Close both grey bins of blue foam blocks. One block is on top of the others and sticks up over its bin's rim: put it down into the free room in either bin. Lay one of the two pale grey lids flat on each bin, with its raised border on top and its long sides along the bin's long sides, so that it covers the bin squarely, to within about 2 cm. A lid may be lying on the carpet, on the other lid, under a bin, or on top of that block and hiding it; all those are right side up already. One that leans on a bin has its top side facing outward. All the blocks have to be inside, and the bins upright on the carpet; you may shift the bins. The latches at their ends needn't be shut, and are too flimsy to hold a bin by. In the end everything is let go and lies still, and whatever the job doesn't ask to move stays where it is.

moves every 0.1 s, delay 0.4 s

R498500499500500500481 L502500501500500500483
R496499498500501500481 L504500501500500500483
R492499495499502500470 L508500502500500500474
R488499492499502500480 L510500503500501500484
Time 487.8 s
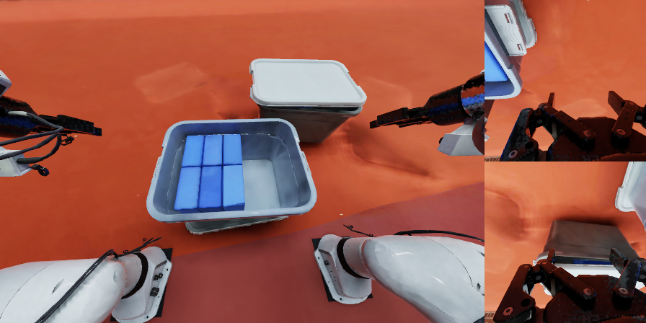C560 R610578332498588547400501493088e602534182 L390577318498587549400500496088e409536169

R480501487497503500489 L514500505501501500486
R472503483496504500500 L517500506501501500494
R468505481494504500500 L523500506500500500495
R470506482494504500500 L525500507500500499500
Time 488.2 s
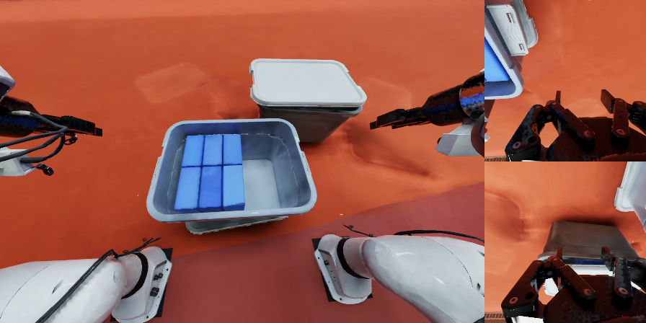C560 R609578331499588547400501495060e602535181 L392577319498587549400500497064e408536169

R472507482493503501500 L526499508
R471507481493503501500 L525500507
R471507479493502501500 L525501506497500500500
R471507480494501500500 L526501507494500500500
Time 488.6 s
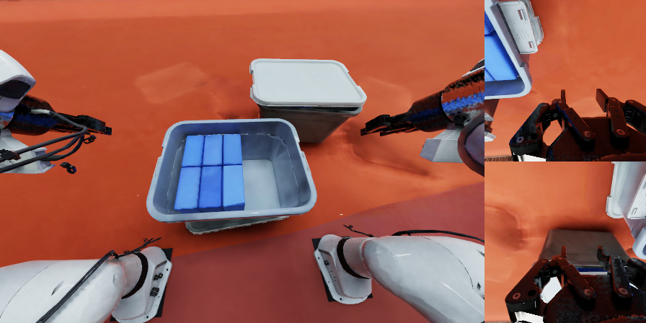C560 R598580324501591541400501500054e601539178 L400577321498587549400500497054e408535170

R471507480495500500500 L526502508492499500500
R472508479495500500500 L526502509492499499500
R473508478494500501500 L524505508493499499500
R473508478494499501500 L523506509494499499500
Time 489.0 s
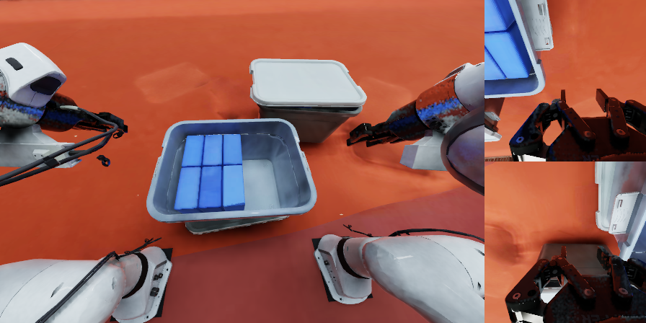C560 R586583316502595531400501503054e601540178 L410577323499588548400500498054e407531173

R472507479495498501500 L522509510496499500500
R472507479495498500500 L521511510497499500500
R483504488 L512507506
R486503490498498500500 L509507506
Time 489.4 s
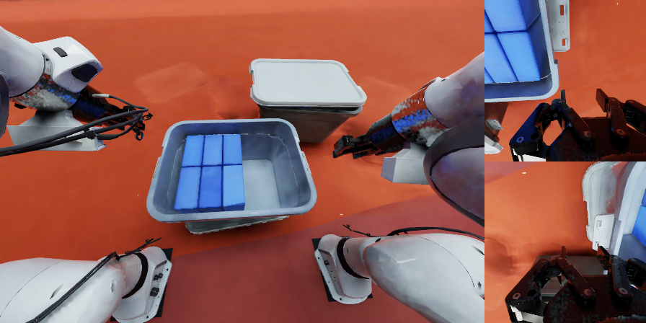C560 R575586307501597524400501503054e604541177 L420579327499592538400501496054e408523182

R485504489498497501500 L509508505
R482505486497497500500 L511512506500499500500
R489502492 L507508505
R492501494 L504505503
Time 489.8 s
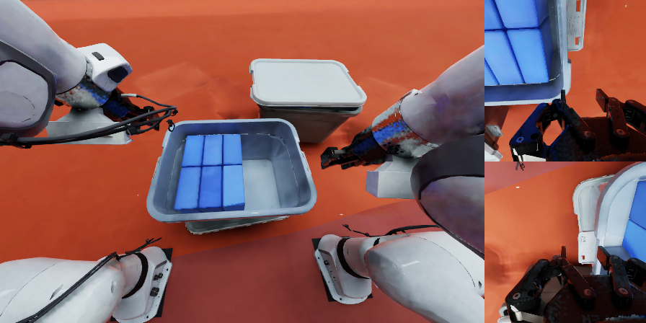C560 R566589300501598518400501500054e607541177 L426583330499594534400500495054e409519189

R491502494500499500500 L503506502
R490503493 L504508503
R492502494500499500500 L504507503
R494502495500499501500 L503504502499499499500
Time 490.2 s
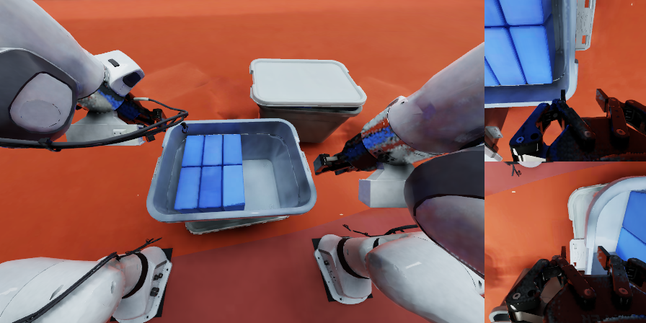C560 R561590296500599516400500497054e609541177 L429586332498594534400500495054e409517192

R494502495500498501500 L503504501
R494502495 L504505502
R494502495 L504505502
R497501497 L503503502
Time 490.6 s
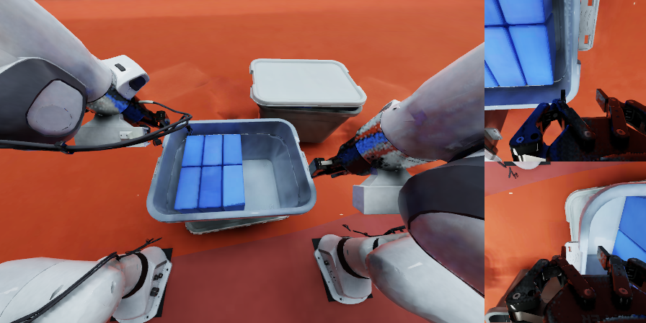C560 R558591294500599516400501495054e609542176 L430589333498594534400500494054e410517193

R499501499
hold
hold
hold
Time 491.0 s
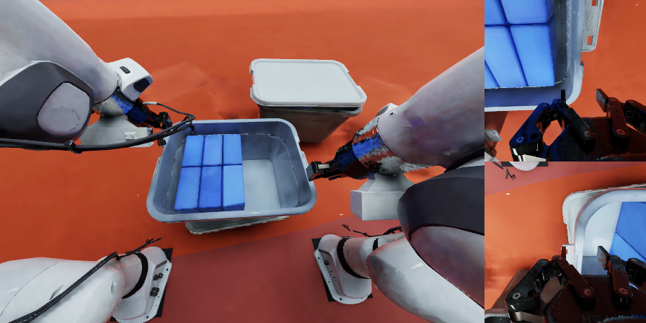C560 R556591293499599516400500494054e611542176 L431591333498594534400501494054e410516194

hold
R499509501 L500509501
R500517503 L500518502
R500524503 L500524502
R499524501 L500523501
R498522499 L500520500
R499521500 L500519500
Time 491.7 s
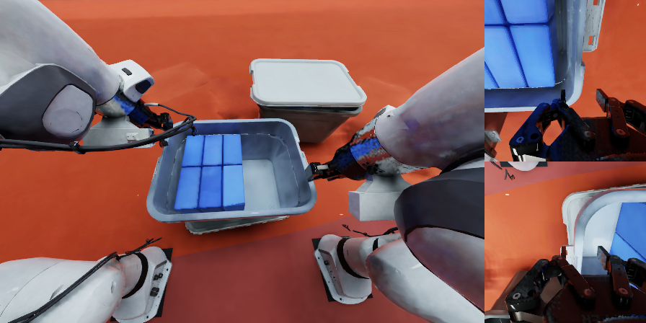C560 R556593293499599516400500494054e611542176 L431593334499594533400501494054e410516195

R500516500 L500516501
R500512500 L499512500
R499505500500499500460 L499506500500499501460
R499502500500499500460 L499502500500499501460
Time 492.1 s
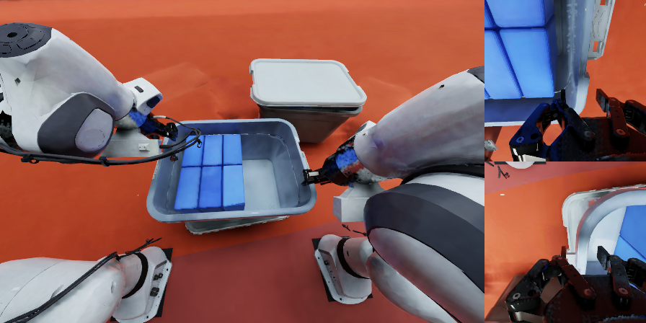C560 R556603293499599515400500494054e612543176 L431602334499594533400501494054e410514198

R499500500500500500460e496502498 L500499500500500501460
R499500500500500500460e496502498 L499499500500500500460
R500500500500500499470 L498500500500500500466
R502500500500500499478 L499500500500500500476
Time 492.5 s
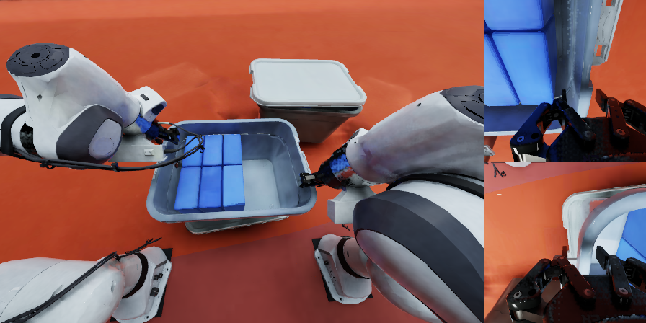C560 R556607293499599516400500493045e612543176 L431606334498594533400501493048e411514200

R502500500500500499478 L501500500500501500478
R502500500500500499478 L501500500500501500478
R502500500 L501500500500501500478
hold
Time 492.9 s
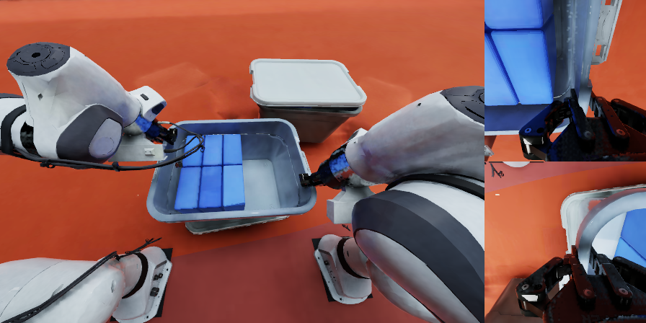C560 R555607293498599516400499493022e611543176 L431606334498594533400501493023e411514200

hold
hold
hold
R501497500 L499497500
R501495500 L499495500
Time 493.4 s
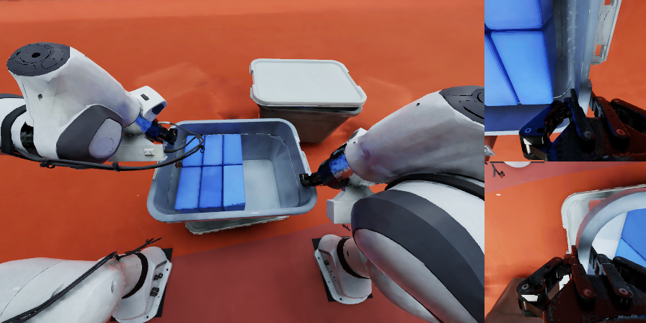C560 R556607293499599516400500493022e611543175 L431606334498594533400501494023e411514200

R500489500 L499489500
R499483501 L498483500
R498477501 L497475502
R498474501 L496471502
R498483501 L497480502
R498491501 L497489502
R498497501 L497495502
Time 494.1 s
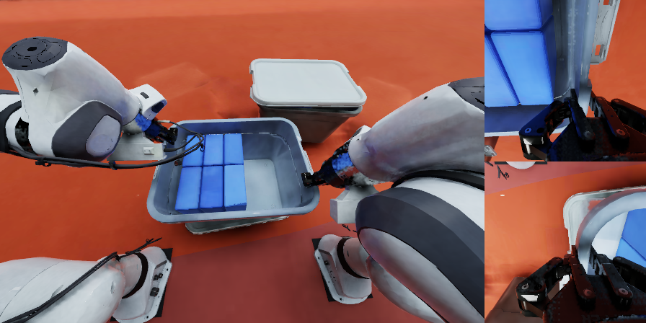C560 R556604293500599515400501493022e610543175 L432604333499595532400501494023e411514199

R497497501 L497493503
R497496502 L496492503
R497496501 L496493503
R498497500 L497497501
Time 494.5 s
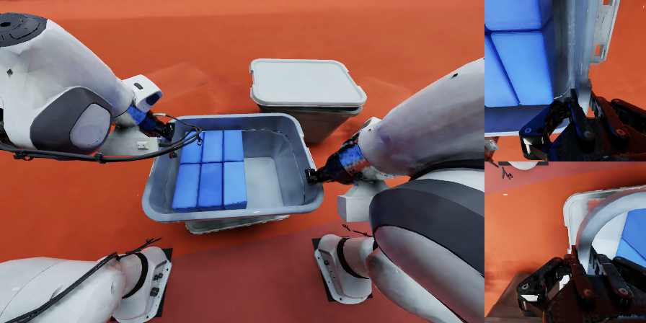C560 R556599293500599515400501493022e610543175 L432599333499595532400501494023e410515197

R499498499 L498499501
L498499501
L498499501
L498499501
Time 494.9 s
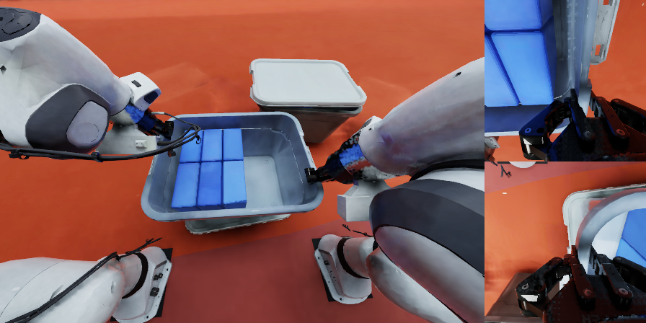C560 R556599293499599516400501493022e610543176 L432598334499594533400501494023e410515197

L498499501
L498499501
L498499501
L498499501
L498499501
L498499501
R495499500 L494499501
R491499500 L490499501
R482499500 L481499501
R477498500 L476498500
R471498500 L469498500
R468498501 L466498501
R465499504 L464499504501499501490
R466499507500499500490 L464499507
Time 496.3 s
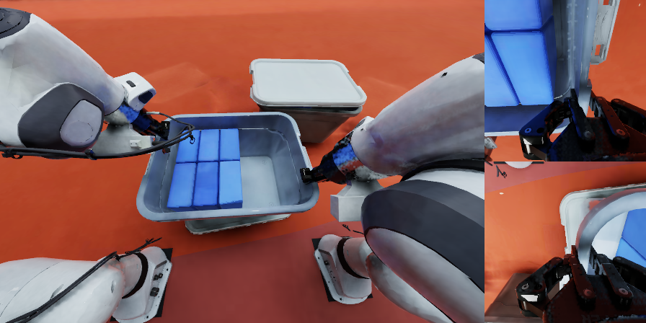C560 R552599293499599516400501493022e609541177 L427598334499594533400501494023e410515196

R467498510 L466499510
R468498511 L467498513
R468499514 L468498517
R469499516 L468498518
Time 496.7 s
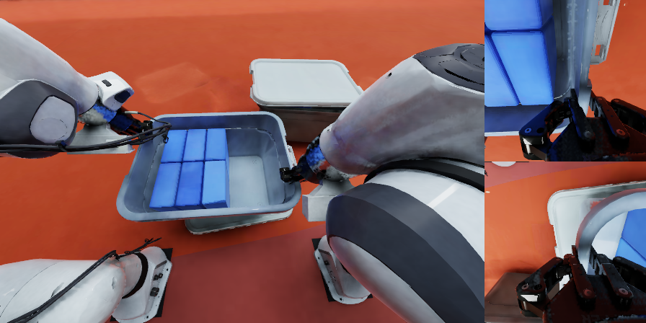C560 R539599294499599516400500493022e605534182 L414598334498594533400501493023e409516195

R471499518 L470498520
R472498519 L472498522
R474498522 L473498525501499500490
R475499524 L474498526
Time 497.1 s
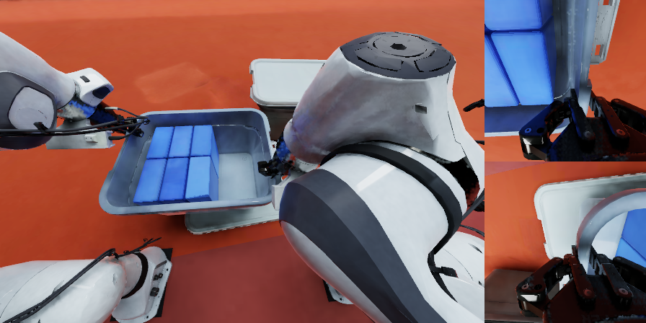C560 R526599299499599516400500492022e597526191 L401598338498594533400501493023e409514199

R477499525 L476499528
R477498525 L477498529
R479498526 L479498530
R480498528 L480498531
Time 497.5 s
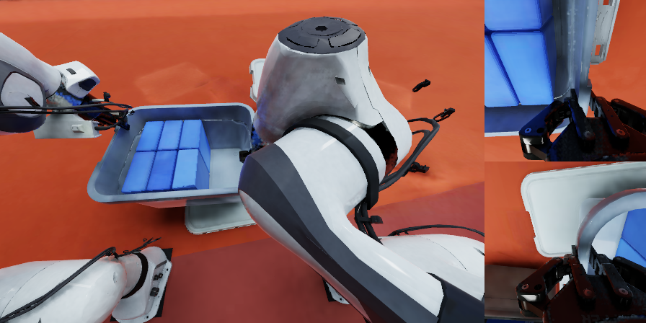C560 R514599307499599516400501492022e589519202 L389598345498594533400501492023e407511209

R482498529500500500490 L482498532
R482498529 L482498533
R483498530 L483498533
R484498530 L484498533
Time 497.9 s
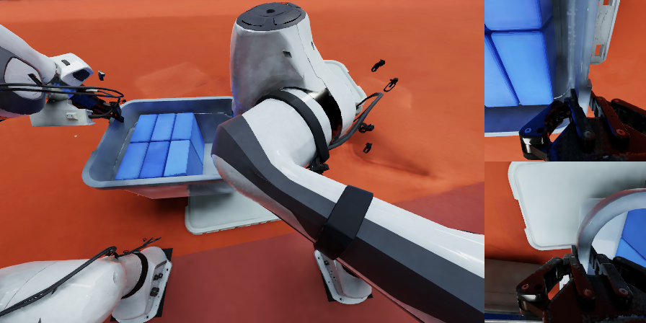C560 R505599317499599516400500491022e583514217 L380598355498594533400501492023e406509221

R485498530 L485499533
R485499530 L486499534
R486499531499500501490 L486499534
R487498532 L487498534
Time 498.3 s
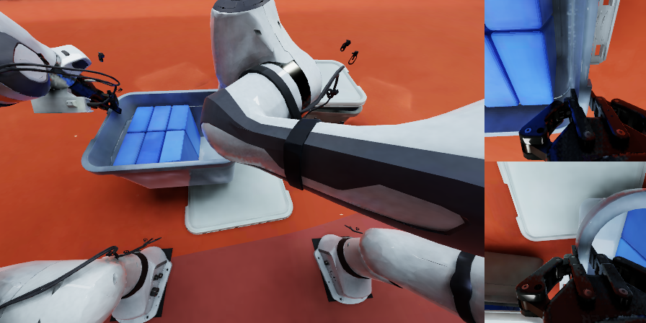C560 R498599330499599516400501491022e581511234 L372598367498594533400501492023e404508234

R488498532 L488498534500499500490
R487497529 L488498535
R487495526 L489498535
R488496528 L489498535
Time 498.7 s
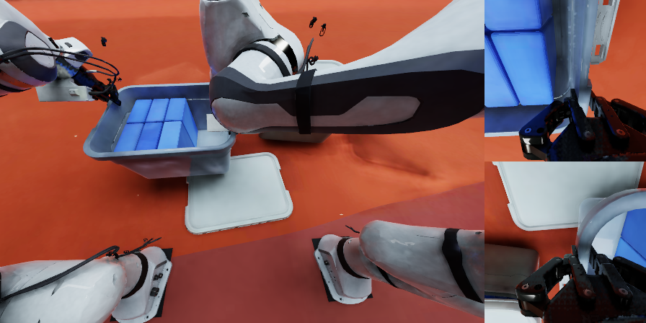C560 R492599343498599516400500491022e587512260 L367598379498594533400501492023e404510247

R488500531 L489500535
R489499530499500499490 L490500535
R490497529 L491499535
R490497529 L492498535
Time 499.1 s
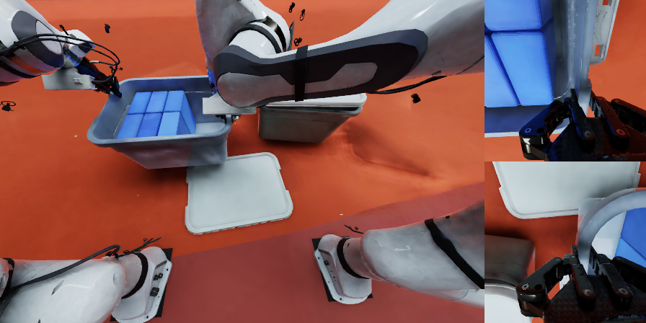C560 R488599356498599516400500491022e590519281 L362598392498594533400501491023e403514261

R491498529 L492498535
R491499530 L492499535
R491498530499499500490 L492499535
R491498530 L492498535
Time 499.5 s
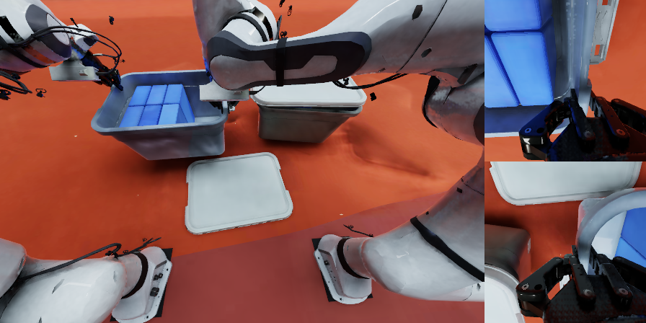C560 R484599370498599516400500490022e584528292 L358598405498594533400501491023e401521273

R491498529 L493499535501499500490
R491498528 L493499535
R492502521 L494504528
R493507514 L495508522
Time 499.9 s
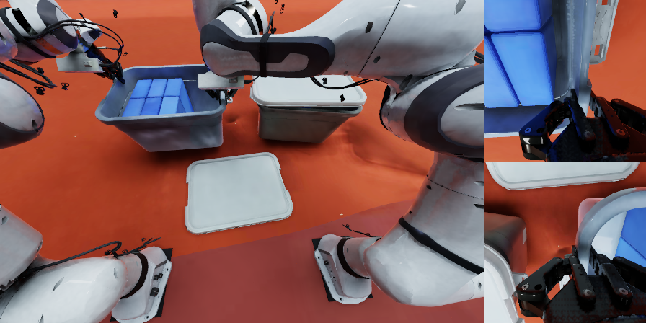C560 R480599384498599516401499490022e576538300 L354598419498594533400501491023e399530285

R495513504 L498515511
R497515498 L500517506
R498509495 L501510503
R498508495 L501508503
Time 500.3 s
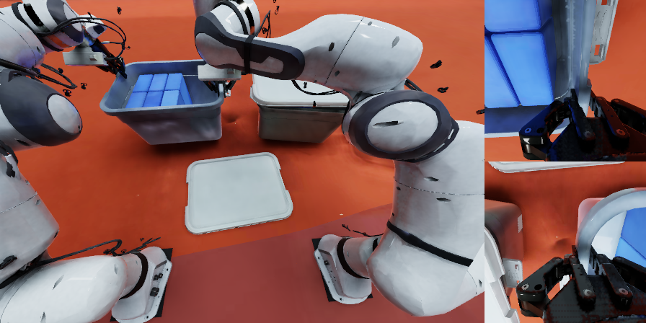C560 R478601396498599516401500490022e567549304 L351600431498594533400501490023e395543295

R498508495 L501507503
R498510495 L501511502
R498507495 L501508503
R498504495 L501505503
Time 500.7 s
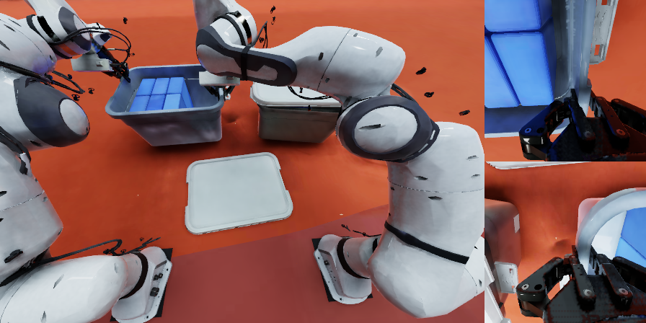C560 R477606397498599516401500490022e565552305 L351605431498595533400501490023e394545297

R498504495 L501504503
R498505495 L501505503
R498506495 L501506503
R498505495 L501506503
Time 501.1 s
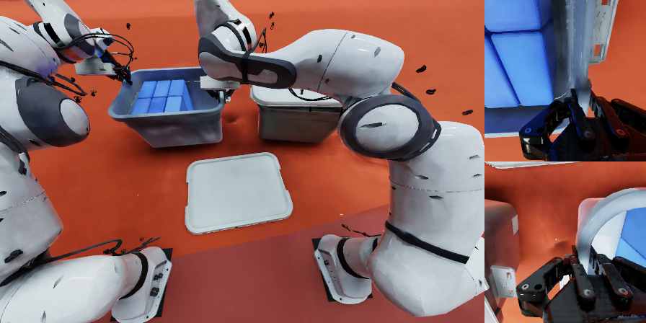C560 R477609397498599516401500490022e567552306 L351609431498595533400501490023e394545297

R498504495 L501505503
R498503495 L501504503
R498501495 L500503502
R497501494 L500503502
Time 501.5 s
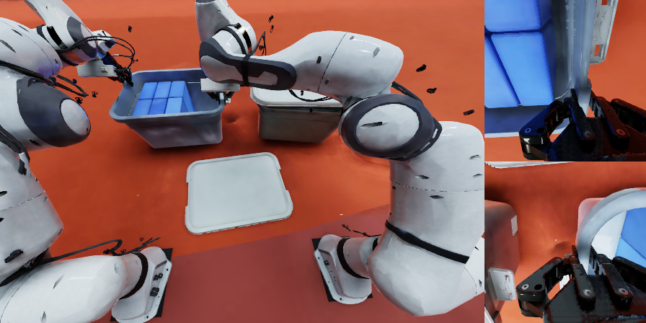C560 R477611397498599516401500490022e567552306 L351610431498594533400501490023e394546297

R497501494 L500503502
R498501496 L500503502
R499500497 L501503502
R499501498 L501503502
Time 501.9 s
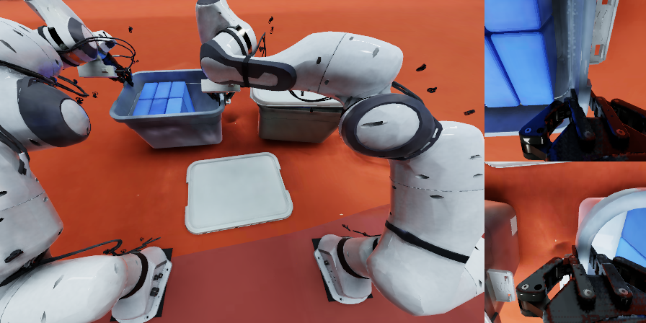C560 R477612397498599516401500490022e567552306 L351611432498594533400501491023e394546297

R499501498 L501503502
L501503502
L501503502
L501503502
L501503502
L501503502
L501503502
L501503502
L501503502
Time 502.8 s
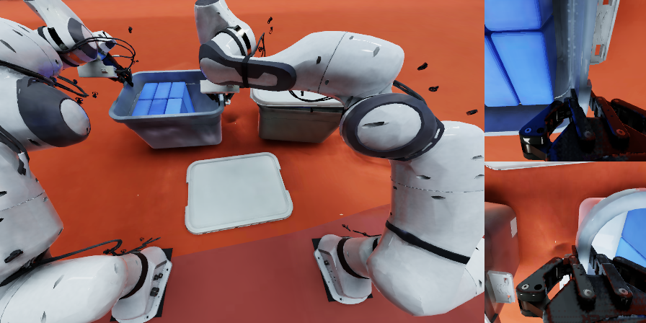C560 R477612396498599515401500490022e567551306 L351611432497594533400501490023e394546297

L501503502
L501503502
L501503502
L501503502
L501503502
L501503502
L501503502
L501503502
R500500500500500500516 L501503502500500500516
R500500500500500500516 L501503502500500500516
R500500500500500500516 L501503502500500500516
R497498504502501501508 L504506500499500499509
R499499503 L506506500
R499500502 L503502500
hold
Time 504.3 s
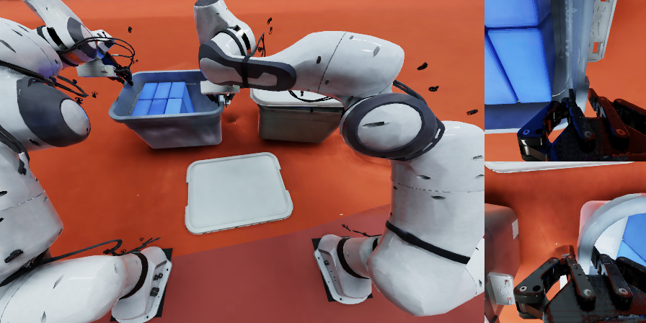C560 R477612395499599514401500489038e567551305 L349610432496594534401500490037e394546297

hold
hold
hold
hold
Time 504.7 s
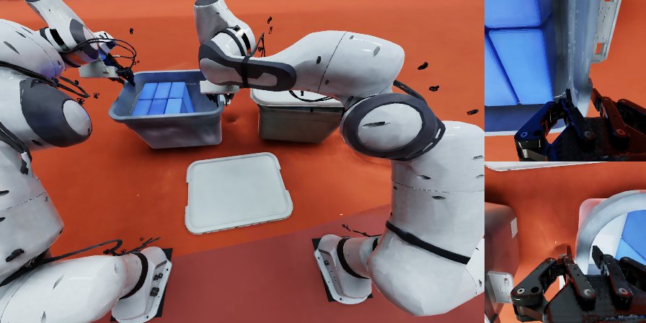C560 R477612396499599515401500490038e567551305 L351611432497594534400500490038e394546298

hold
R500499501500500500516 L501499500500500500517
R500497501500500500516 L501498500500500500517
R500481500500500500513 L500482500500500500515
R500466499 L500466500500500500506
R504462498499500500514 L505459498499499500513
R507471498498500500514 L510466496499499501514
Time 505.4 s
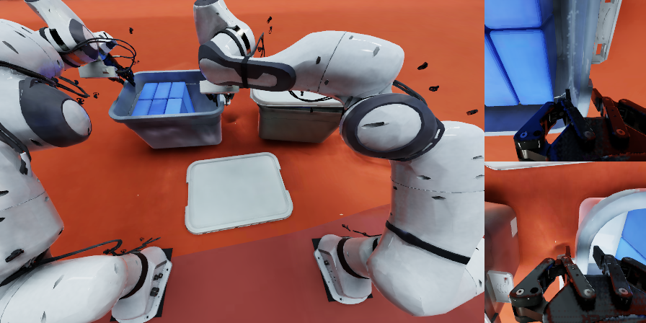C560 R477612396499599516401500490046e567551305 L351611432497594533400501490044e394546297

R512484501498499500529 L517478498500499501530
R515487502497499500519 L520481497500499501521
R521484501497500500519 L522481495499498501519
R527482501497500500510 L524480494499498501513
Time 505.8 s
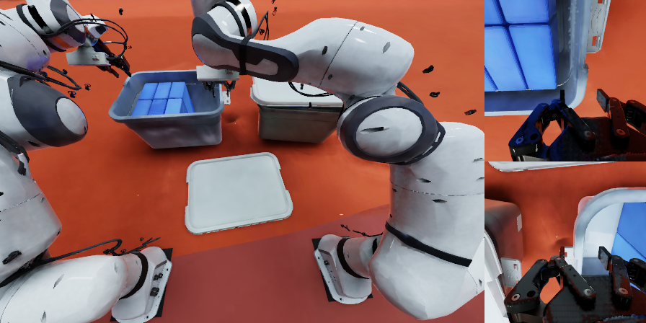C560 R478598396499599516400500490067e565550303 L353597432498594533401501490066e395544296

R531483501497500500500 L526482494500499501505
R531487500497500500500 L526484494
R530489501497500500500 L526485495500498500500
R531490500 L528485495
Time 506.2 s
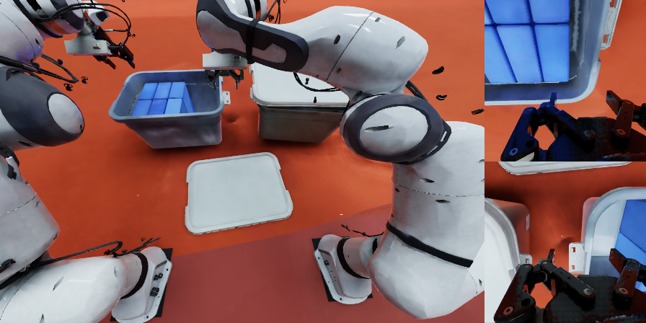C560 R485593397499599513400500490087e566548303 L362589431497594533401501489085e398540294

R532491500497499500500 L528487494
R533493500497499500500 L528488494
R532495501497498501500 L529489494499499498500
R532495501497497502500 L530490494498500495500
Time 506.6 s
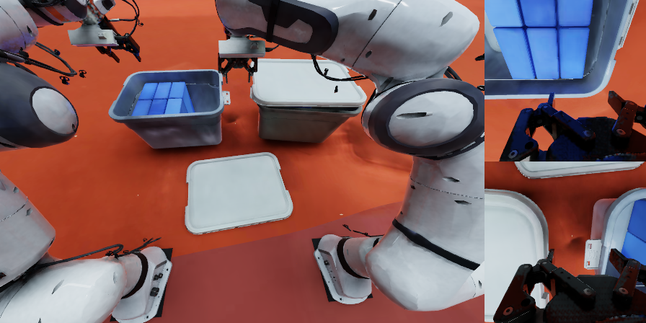C560 R498587398499600510400500491088e574542303 L374582429497594534401502488088e403534290

R533495500498496502500 L530490494497501493500
R533496500498494502500 L530490495498501493500
R532497500498494502500 L532492496498501493500
R532497500497494502500 L532494495498500493500
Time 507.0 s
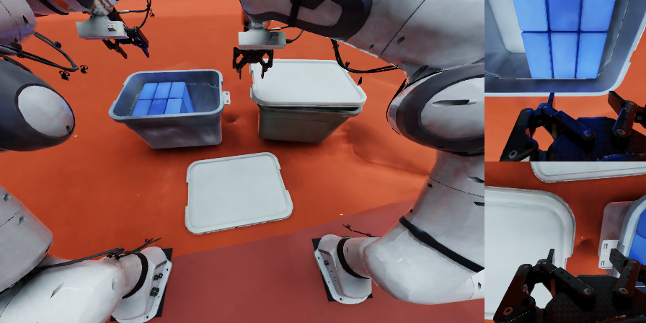C560 R511584400499600506401500489088e583537302 L387577427499595533401504487088e407531287

R533498500498494502500 L532494494497500493500
R532499499498494502500 L532493495498501493500
R533499499498494503500 L533495495498501493500
R532499499498494503500 L532496495498501493500
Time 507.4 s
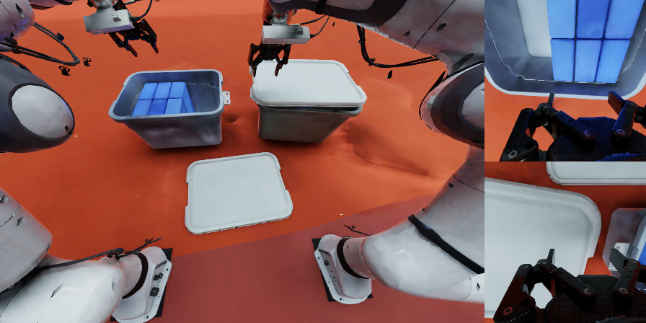C560 R526582401496600503402497482088e592532299 L401574425510595530402514489088e408531287

R533500499499494502500 L532497494497501493500
R532500498499494502500 L532497495497501492500
R532500498499494502500 L532498496498501492500
R533500499498494503500 L532499497498501493500
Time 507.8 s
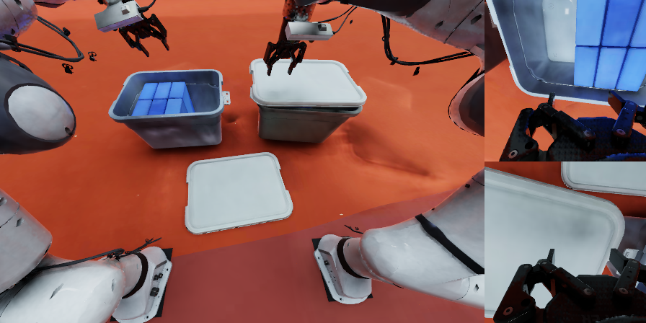C560 R540581402493600500404493474088e599529297 L415571422520594526403524490088e410531287

R532501499499494503500 L533500496498501493500
R532501498499494503500 L533499495498501493500
R532501497499494502500 L532500495498501493500
R532501497499493502500 L532501495498502493500
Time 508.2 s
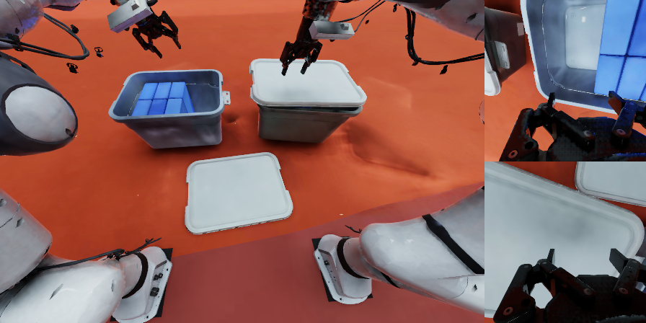C560 R554581402491600497406490466088e605526293 L429570420532592523407534491088e411531287

R532502497499493502500 L533501496498502493500
R532502497500494503500 L532502496497501493500
R532502497500494503500 L532503497498501493500
R532502498500494502500 L533503497498501493500
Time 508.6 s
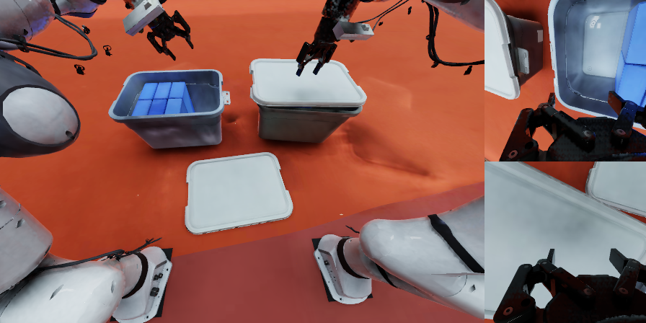C560 R568581402488599495410487458088e610525291 L443570418542589519410544492088e413531287

R532503498500494502500 L533503497498501492500
R532503497500494502500 L533503496498502492500
R533503497500494503500 L532504497498502493500
R532503496500494502500 L532505497498501493500
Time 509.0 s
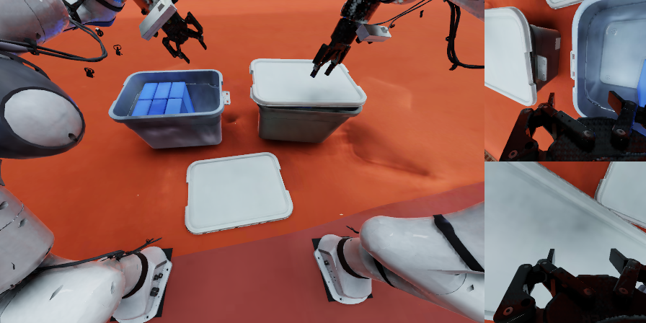C560 R582582402485599494415484450088e615524289 L457571416551585515415553493088e414531287

R531503496500494502500 L533505497498501493500
R531504497501493502500 L532505497498501494500
R532504497501493503500 L532505497498501496500
R533504497501494503500 L533506498499501497500
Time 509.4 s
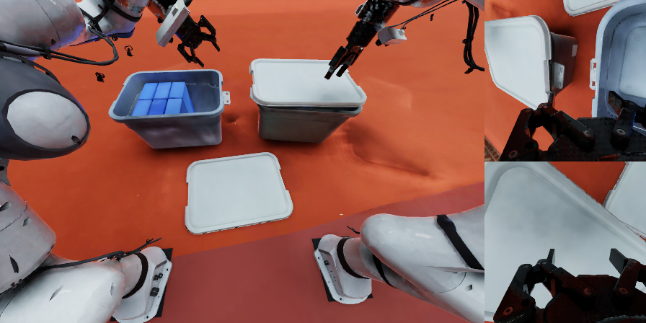C560 R596583402483598493420482443088e619524288 L471572414561579510421562493088e416532288

R532504497501494502500 L533506498
R531503498501494502500 L532507498
R531503498501494502500 L531507498
R532504498501493502500 L531508498500501500500
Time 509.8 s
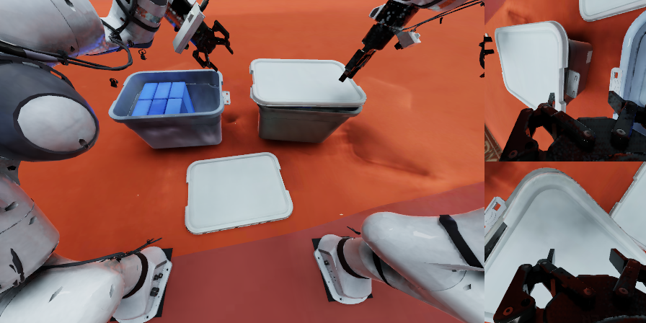C560 R610584401481598492426481436088e623524286 L485574411567574506426567493088e419534289

R519503498500496501500 L517506500
R515502499501498501500 L514505501
R516501499501498501500 L515504500
R522502498501498501500 L521505498
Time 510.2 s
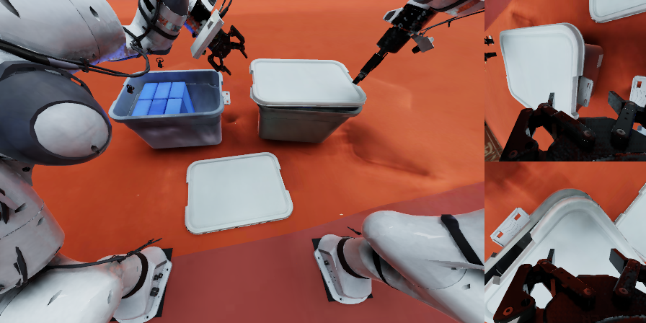C560 R624586400480598492432480429088e627525286 L499576410568573506427568494088e423535290

R513502498 L513505501
R506502500501499500500 L506504502
R507500500 L506503502
R511501499 L510504500
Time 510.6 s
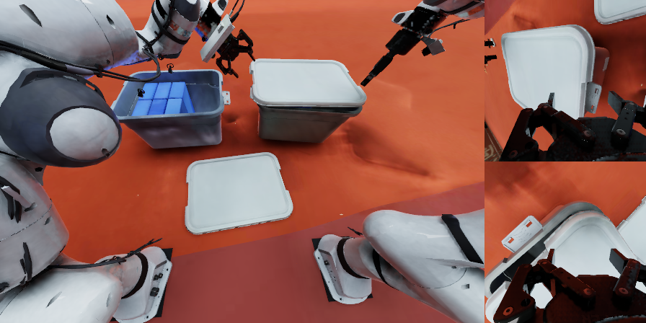C560 R632587400479597493435480427088e629526286 L507578409568573505427569495088e426537291

R509502499501499501500 L509504502500500501500
R506501500 L506503502
R506501500 L506502501
R506501500 L506503500
